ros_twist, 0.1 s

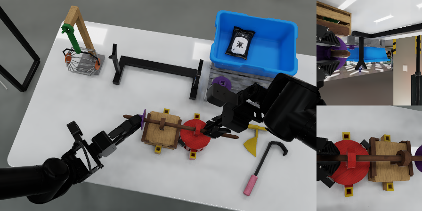R 414 -91 100, -16 43 -89, 98 0 -18, 12. L 411 144 100, 76 -65 -1, 0 -2 100, 26. Camera 142 22 896, 39 7 -92, 18 -98 0

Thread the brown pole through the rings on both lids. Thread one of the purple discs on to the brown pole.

right_twist: {linear: {x: 0.000, y: 0.000, z: 0.000}, angular: {x: 0.00, y: 0.00, z: 0.00}}
right_gripper: {position: 0.000}
left_twist: {linear: {x: -0.003, y: -0.006, z: 0.002}, angular: {x: 0.00, y: 0.00, z: 0.00}}
left_gripper: {position: 0.013}
